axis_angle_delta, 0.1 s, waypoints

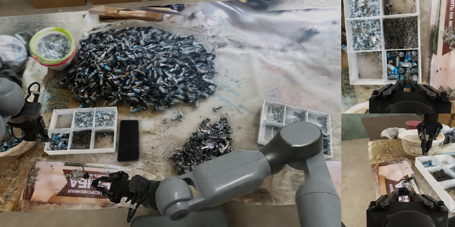R 322 279 110, 30 79 -53, 94 -35 0, 21. L 506 471 80, 0 0 -100, -100 10 0, 14. Camera 127 61 931, 46 -5 -89, -11 -99 0

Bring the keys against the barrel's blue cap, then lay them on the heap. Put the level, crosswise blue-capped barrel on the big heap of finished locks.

right position: 0.0 0.0 0.0; rotation: -0.38 -0.51 -0.77 0.5; gripper: 0.0
left position: 0.1 -0.1 3.7; rotation: -0.15 -0.34 0.93 0.7; gripper: 0.0
